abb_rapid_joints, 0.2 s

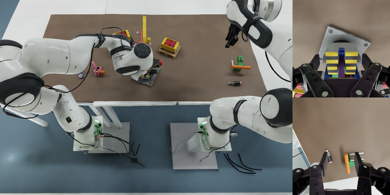R joints 3 -36 -5 -137 -2 102 -76, 369 -422 274, 0 0 -100, 97 -23 0, 50. L joints -60 -18 -6 -146 18 137 105, 261 33 127, 30 0 -95, -1 100 0, 81. Camera -294 6 982, 42 2 -91, 1 -100 -2
T_ROB_R: MoveAbsJ [3.1,-35.9,-4.6,-136.8,-2.2,101.9,-76.1], vmax, fine, tool0;
T_ROB_R: g_MoveTo 50.1;
T_ROB_L: MoveAbsJ [-59.7,-17.9,-6.4,-146.2,18.0,136.8,104.8], vmax, fine, tool0;
T_ROB_L: g_MoveTo 81.2;

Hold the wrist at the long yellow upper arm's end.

T_ROB_R: g_MoveTo 51.0;
T_ROB_L: MoveAbsJ [-60.8,-21.6,-7.8,-146.1,16.0,132.8,104.5], vmax, fine, tool0;
